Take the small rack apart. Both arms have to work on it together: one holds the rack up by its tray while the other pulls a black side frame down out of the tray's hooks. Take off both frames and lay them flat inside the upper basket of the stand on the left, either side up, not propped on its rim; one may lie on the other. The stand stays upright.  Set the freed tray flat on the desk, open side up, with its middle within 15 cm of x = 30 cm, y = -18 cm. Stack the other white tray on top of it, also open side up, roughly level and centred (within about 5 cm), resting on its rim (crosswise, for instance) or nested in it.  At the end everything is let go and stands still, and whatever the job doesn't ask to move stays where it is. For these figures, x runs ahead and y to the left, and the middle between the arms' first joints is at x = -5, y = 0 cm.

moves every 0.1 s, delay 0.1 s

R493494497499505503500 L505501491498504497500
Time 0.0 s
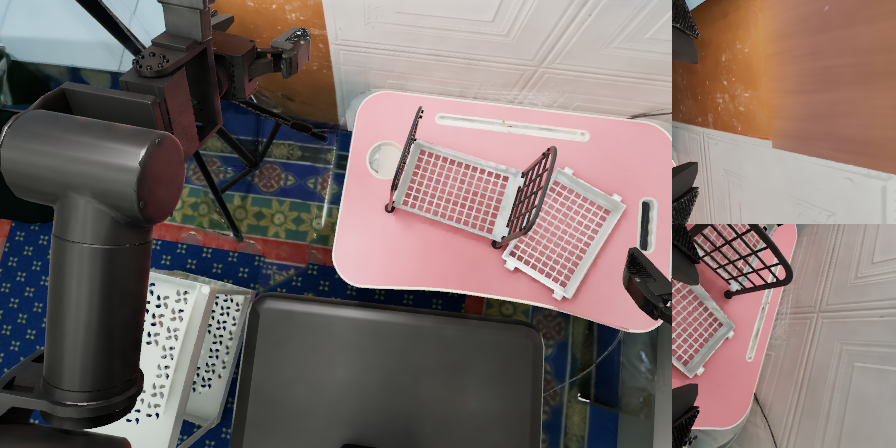C578 R596661278487560579599499517082e581570162 L465633348523558578596498473083e434593218

R487489495497510506500 L511503483497508494500
R477482492496517510460e486484482 L515505471495512491460
R472477491495521512460e483481480 L519507463493515488460e467489488
R461480490494522514462 L522508457492517486460e463487490
R459482493494525515476 L522509454491519486470
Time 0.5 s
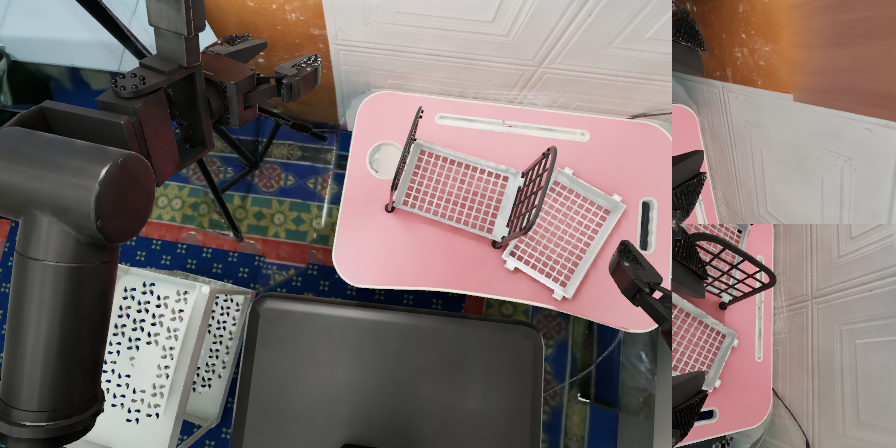C578 R587655275500565576598514489056e574565157 L474635335547558566587479456058e426591214

R459487497494526516492e462498495 L524510452491520485487
R461491499494526516500e475500500 L523509453491520485495
R461500501493526516500 L524510452491519485500
R460506503493526516500 L526509452491520485500
R461511509495526516500e498519516 L523509458492517487500
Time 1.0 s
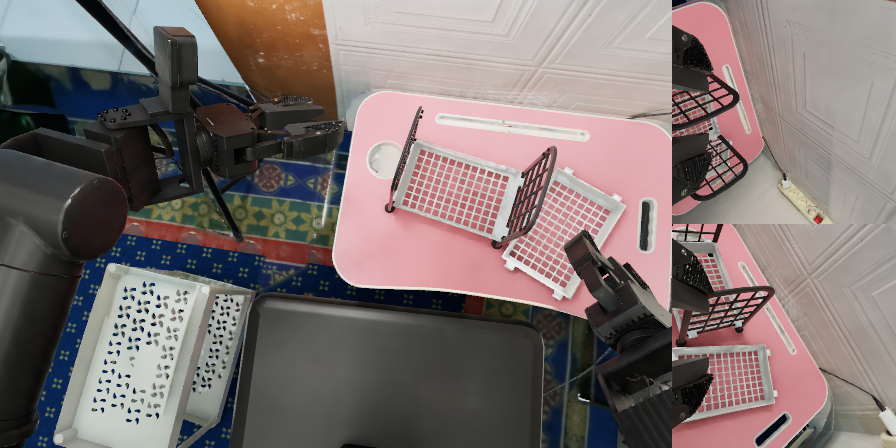C578 R569652272515576563574533442041e558566156 L488638311581547534557450434037e414586213

R460518510494526516500e501524521 L518507467493514490500
R459527512494525516500 L513504477495510493500
R459531516494525516500 L509503486497506495500
R461539518493526516500e501537547 L505501493499503497500
R462543521494526516500e504538557 L502501497
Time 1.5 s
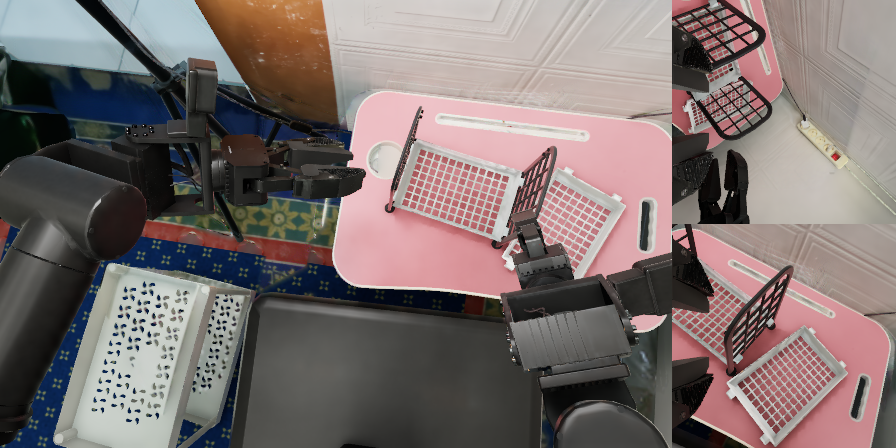C578 R551664277518588544526539412041e555579170 L495640298592537514536438431037e412585216

R463549524494525514500
R464552525493524514500
R471546524495520511500e503522568
R480538522496515507500
R488526515497509504500
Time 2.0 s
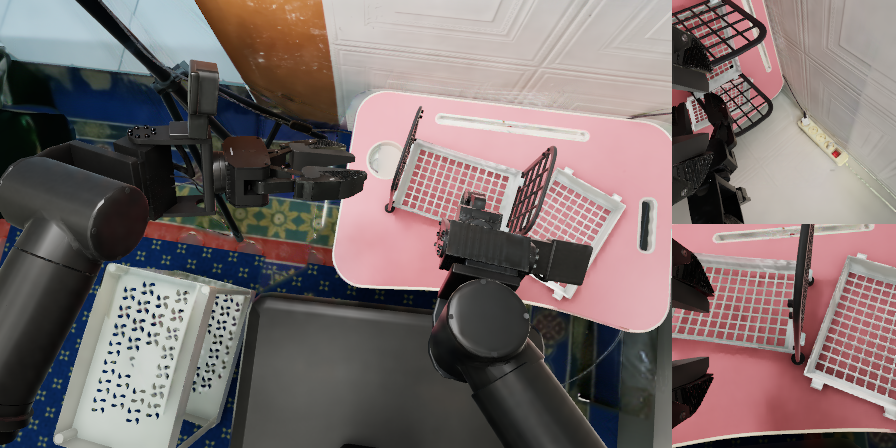C578 R534688287510596527476529407041e555593199 L495640298592536513535437430037e412585216

R492516512499506503500
R497508506500503501500
R500502503
hold
hold
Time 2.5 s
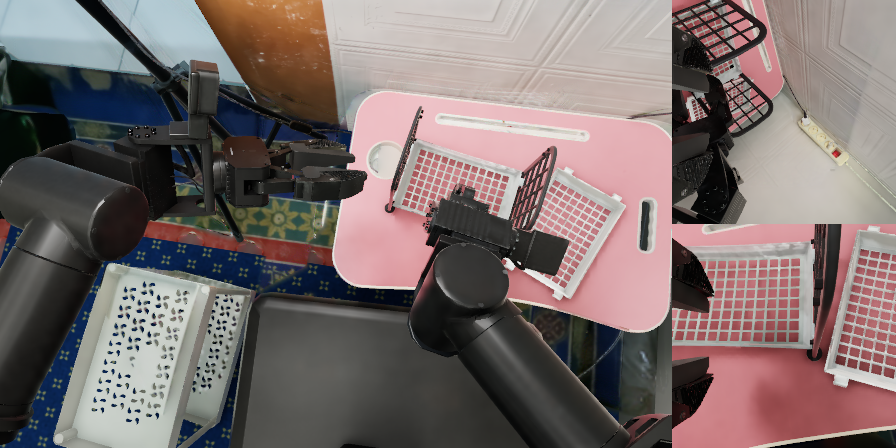C578 R532694290509597525468526409041e555595211 L495641298592536513535437430037e412585216

hold
R498508498
R496517495500501500500
R498525498
R501528504
R504521507500500499487
R503514506500499499487
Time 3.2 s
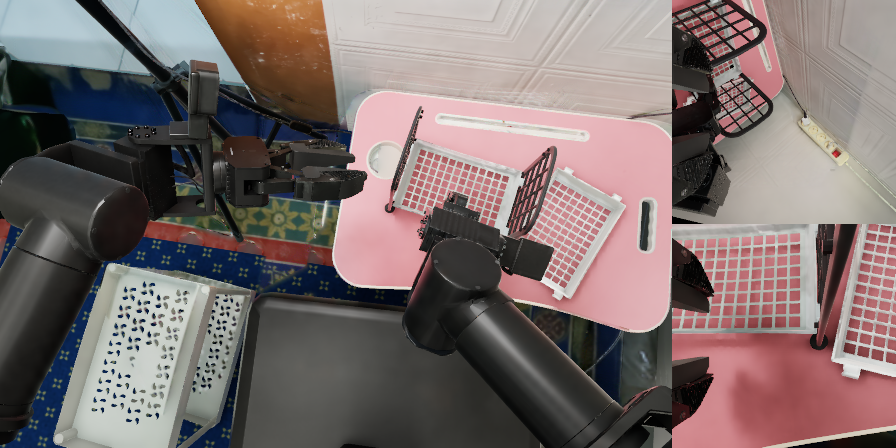C578 R531705290508597524466526410039e555595216 L495641298592536513535437430037e412585216

R501508504500499500490
R501505502
R500503501500500500471e506500507
R500501501500500500472e505500506
R502499503501499499480
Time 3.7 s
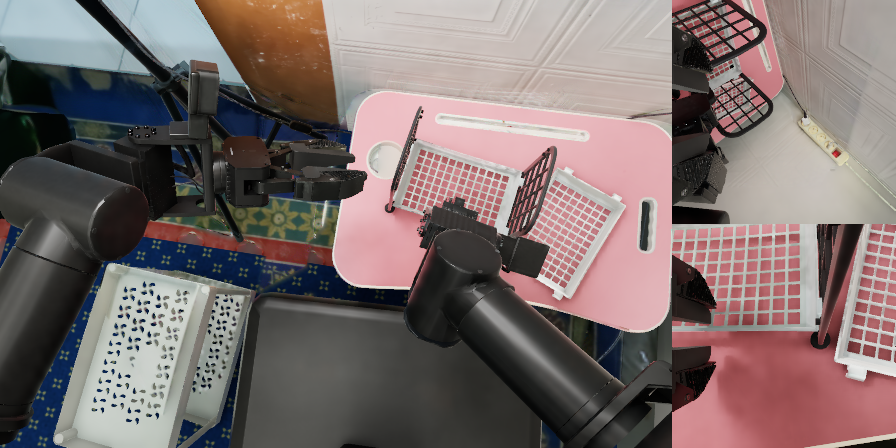C578 R531708291508597524466525409012e556595221 L495641298592536513535437430037e412585216

hold
hold
hold
hold
R499496500
R498491501
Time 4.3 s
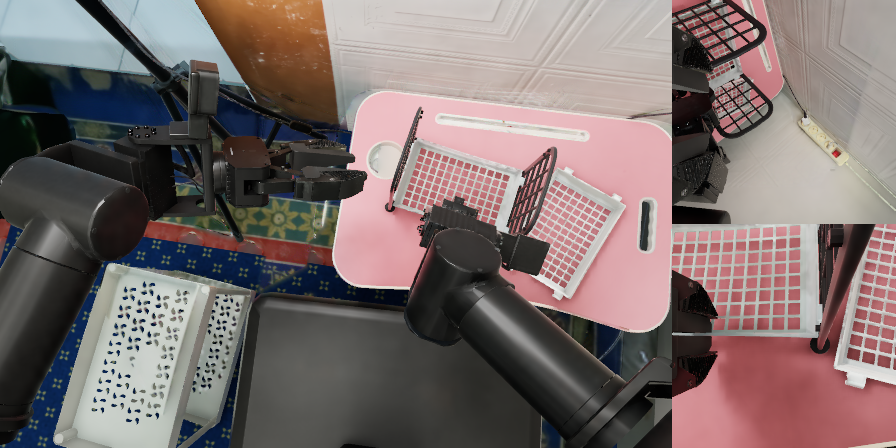C578 R531708291509597524467526409002e557595221 L495641298592536513535437430037e412585216

R496482504
R493475506e513500505
R494467506501499500498e520500506
R496459509502496500498
R501462506502494501498
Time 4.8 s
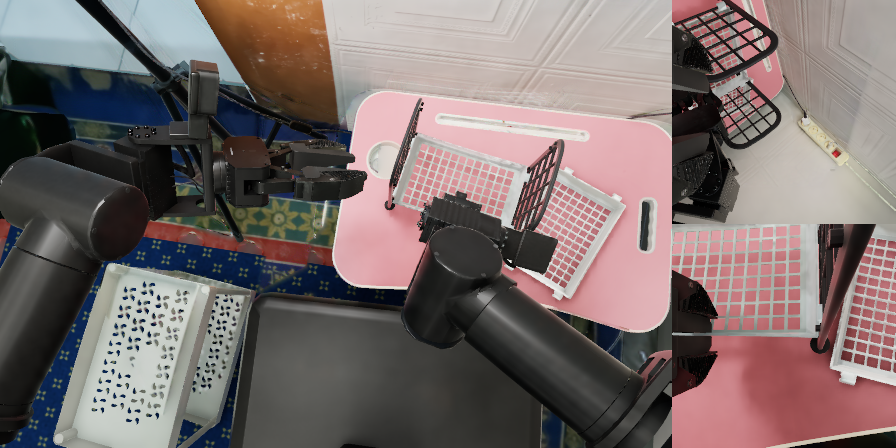C578 R530697291509597523467525409002e563595221 L495641298592536513535437430037e412585216

R508468501501492501498
R510478500501493500498
R506484502501495500498
R501492502
R500496503
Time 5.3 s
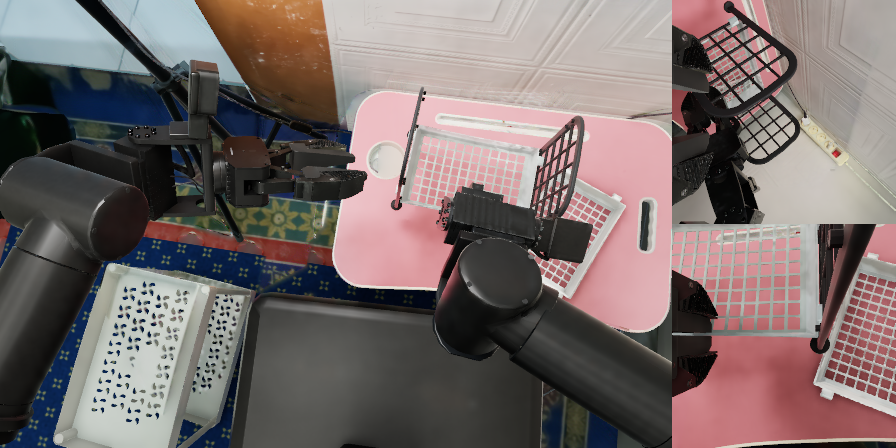C578 R534686291506597524477525406002e575594221 L495641298592536513535437430037e412585216

R499497503
R499497503
R499498503
R500498503
R500499502
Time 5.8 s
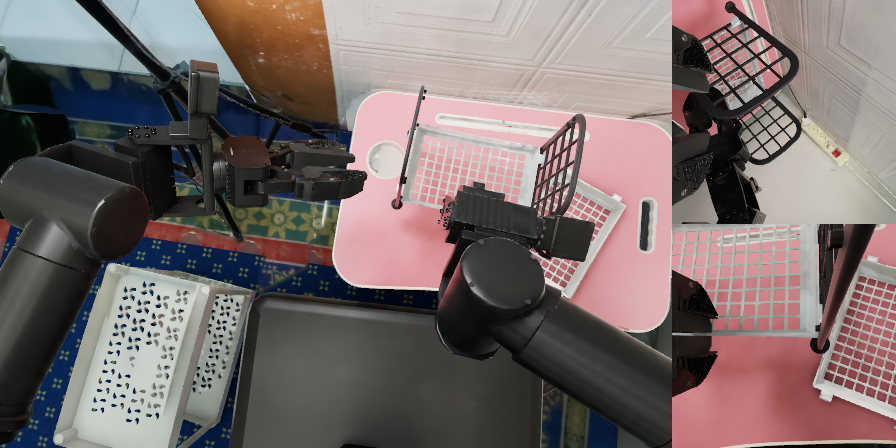C578 R534686291506597525477525406002e576593221 L495641298592536513535437430037e412585216

hold
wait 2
L511504500
L521509500501499499500
L532512501
L535514502501500499500
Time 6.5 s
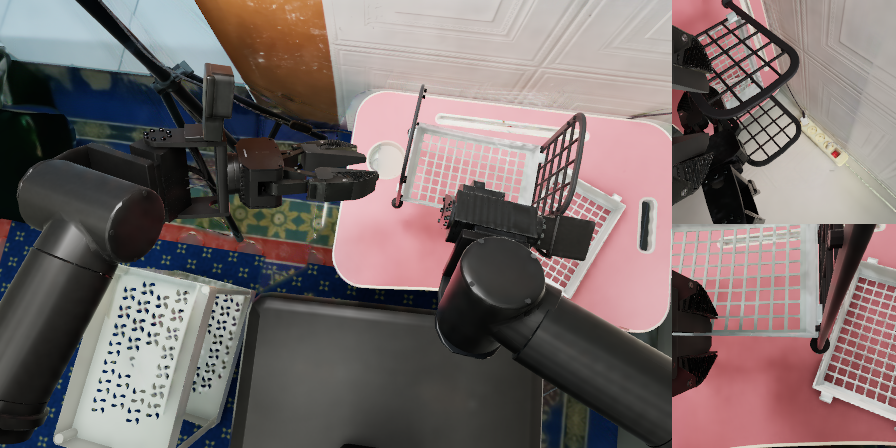C578 R534686291506597525477526406002e576593221 L500643298592536514535438430037e415587217

L529509503
L521507502
L512505502
L508503502
L503501502500500500463
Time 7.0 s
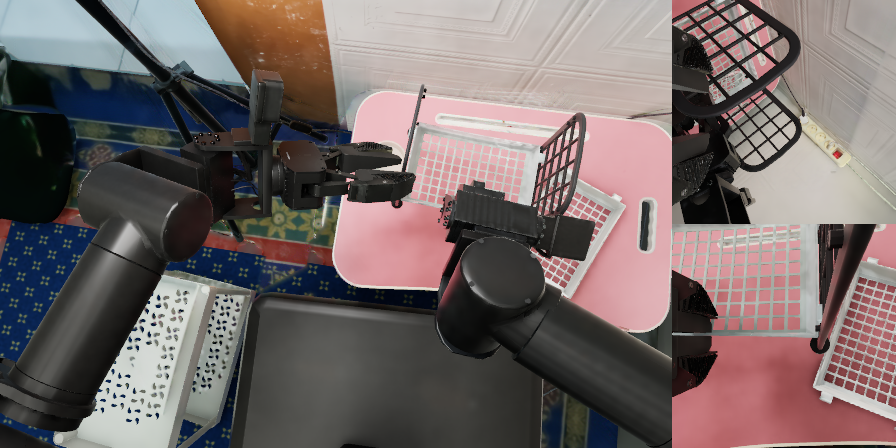C578 R534686292506597525477526406002e576593221 L511647299593535514534438430037e421590219

L502500501500500500463
L501500500500500500472
L501501500500500500488
L501501500500500500488
L501501500500500500488
L501503499
L501505500
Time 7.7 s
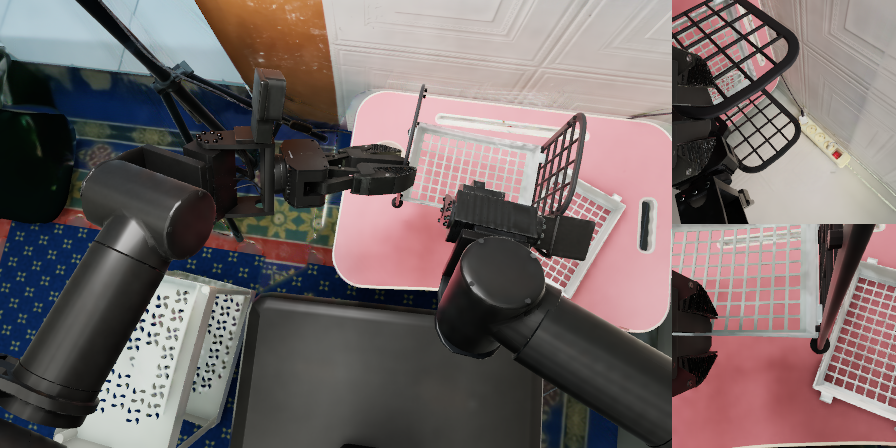C578 R534686292506597525477526406002e576593221 L511647299593534514534438429013e422590220

L500509500
L500511500
L499512500
L499512500
L500505500
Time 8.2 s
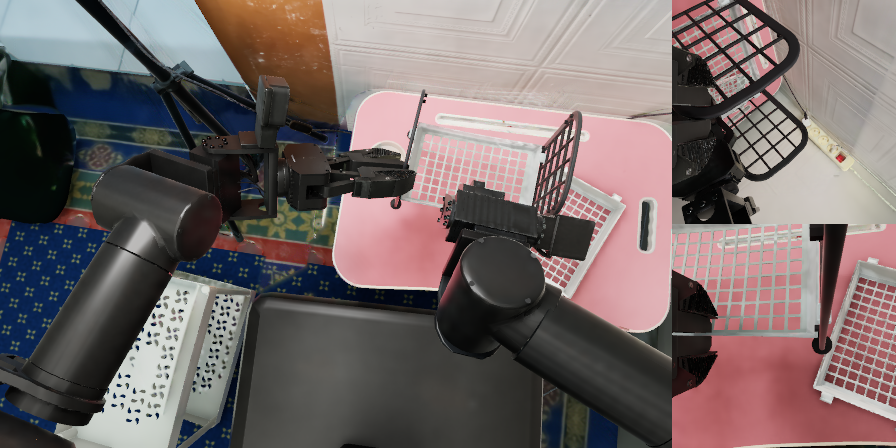C578 R534686292506597525477526406002e575593221 L511651299593535514534438430013e423591220

hold
hold
hold
L494499502
L487500504
L477503502499495505490
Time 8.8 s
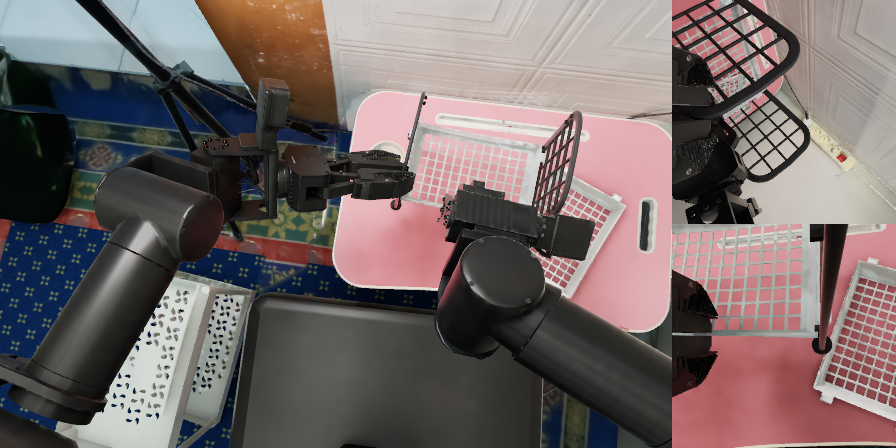C578 R534686292506597525477526406002e575593221 L511652299593534514533438429013e423591219

L472504499498492509490
L469504489496487513490
L466505485495483518490
L465505478494480520490
L465504477494479521490
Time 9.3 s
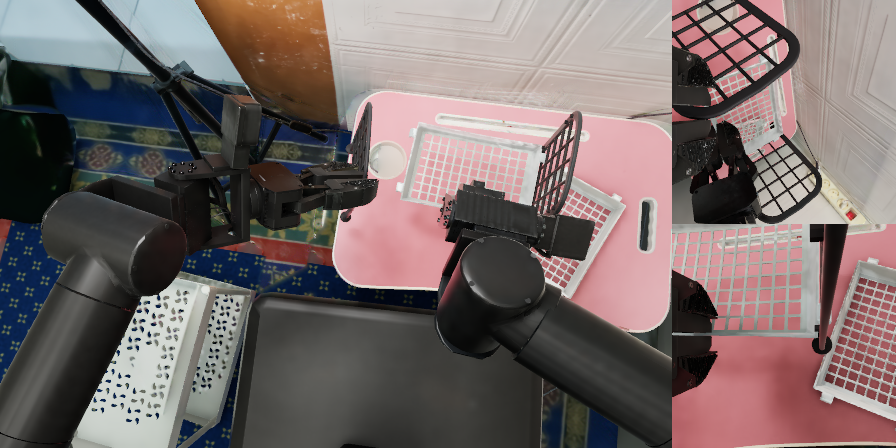C578 R534686292506597525477526406002e575593221 L496655297577556530562446443013e420587207

L465505475493478522490
L466504476494478522490
L466505475493478521490e527488465
L464506474492477521490e528489472
L462508473491478520490
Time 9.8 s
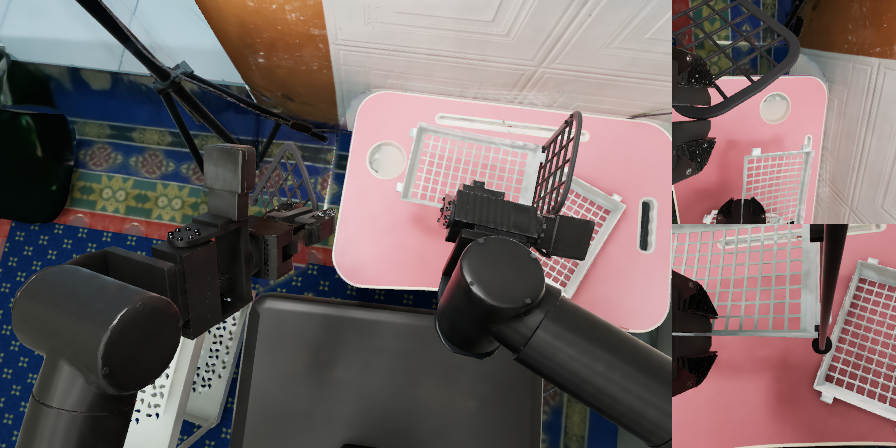C578 R534686292506597525477526406002e575593221 L477659286532584544595474480013e432581186

L463510472491479518490
L458513472490479517490
L455515471489479516490
L452518471488480513490
L451520471488481511490e492503504
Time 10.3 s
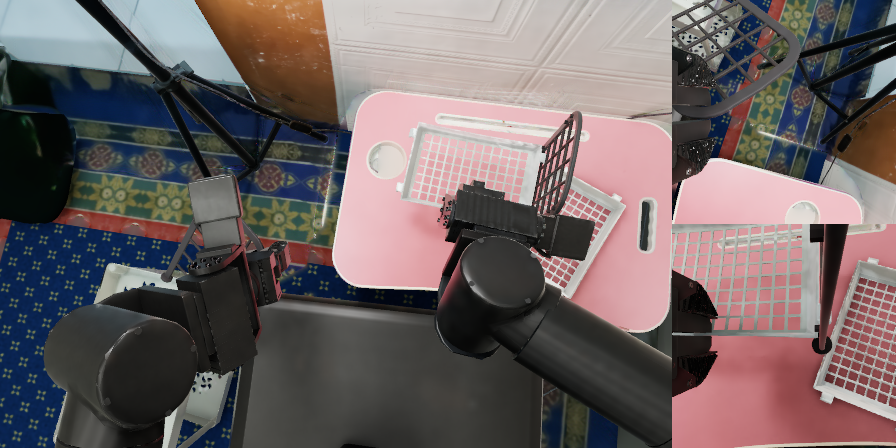C578 R534686292506597525477526406002e575593221 L455665271488594532598506519013e443579180

L447522472488481510490
L445523471487481508490
L443524471487480507490e493508513
L441525472487481506490e490510516
L441528471487481506490
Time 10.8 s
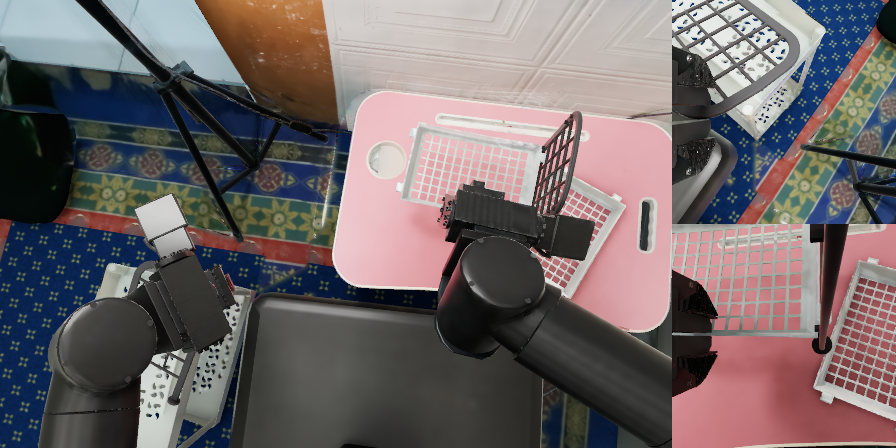C578 R534686292506597525477526406002e575593221 L429676256468595502584528547013e441582184

L441530472488481506490
L449539475489483505490e481512527
L455546478490485505490e474512532
L472545488494492503490
L492542498498498501490
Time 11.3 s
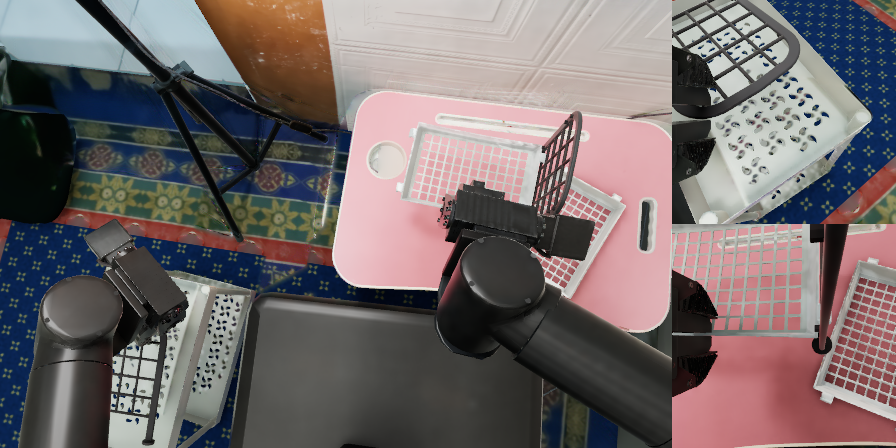C578 R534686292506597525477526406002e575593221 L404695243463589474565545562013e434587196

L499531501
L499521501e486502514
L497511501e482499509
L497506499
L499503499
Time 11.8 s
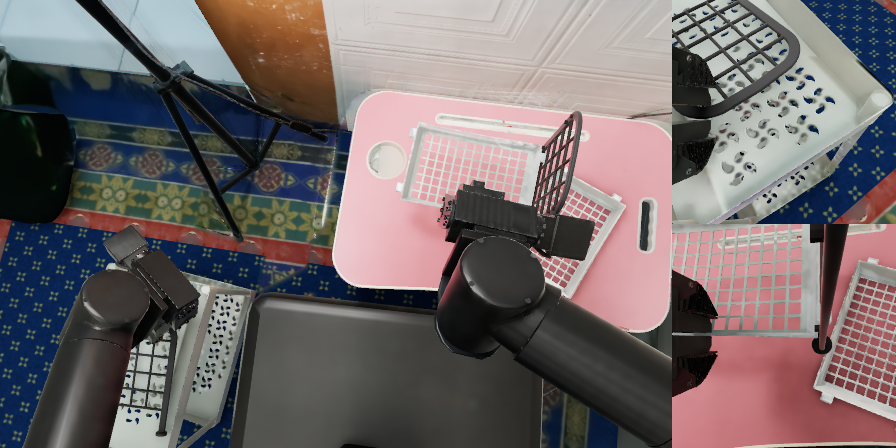C578 R534686292506597525477526406002e575593221 L403708243463589473564546562013e429589204

hold
hold
hold
hold
hold
hold
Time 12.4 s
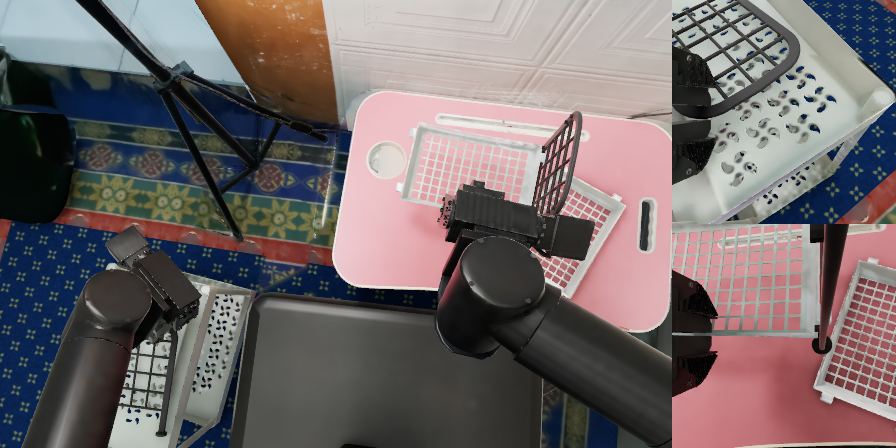C578 R534686292506597525477526406002e575593221 L403708243463589473564546561013e429589204

hold
hold
L500500500500499500514
L500500500500499500510
L500500500500500500508
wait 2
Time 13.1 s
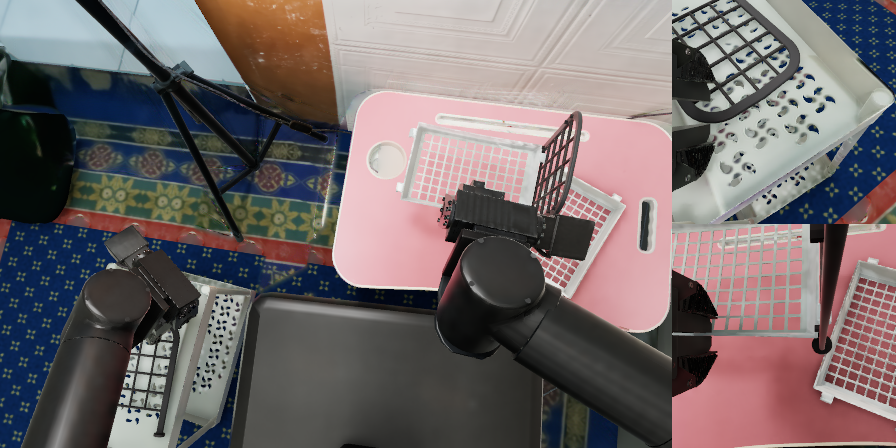C578 R534686292506597525477526406002e576593221 L403708243463589473564546562021e429589204

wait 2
R501499499500497500498 L500490500501501498500
R503499498500494500498 L501481500501503497500
R506499498500488501498 L499467500503506495500
R507498498500483501498 L501459501504508493500e472476469
R511498497500478500498 L509458507506512489500e467472471
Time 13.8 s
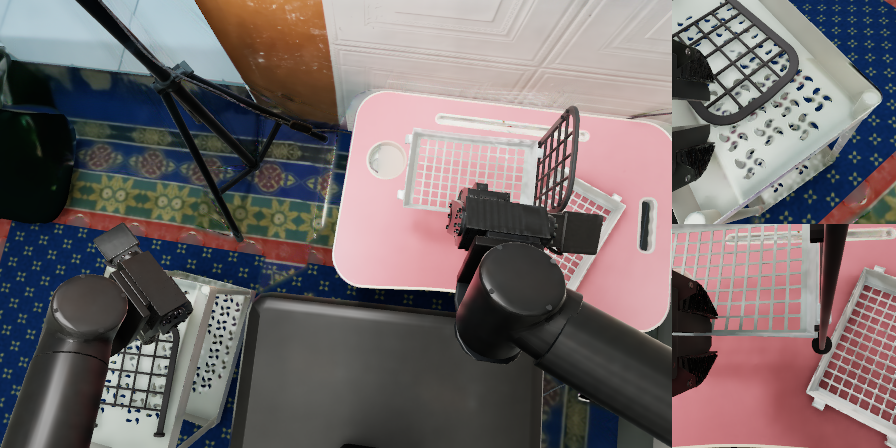C578 R536686291503597525489525404002e582591221 L405699244468592478570539559021e425585198

R511497497500474501498 L521461513508516485500
R514497498500471501498 L530467517509517484515
R516496501500469501498 L530470519509517485515
R515495504500468501498 L533473521509517484512
R516495506501468500498e528477513 L532474522509517484505
